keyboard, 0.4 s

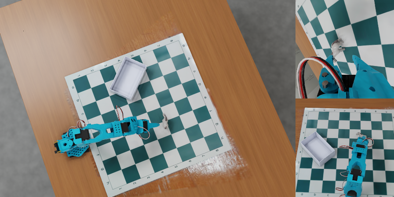R 20 1433 140, 58 80 14, -81 58 3, 38. Camera 1498, 0 99 17, 100 0 0

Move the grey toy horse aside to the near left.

> d9 w2 x2
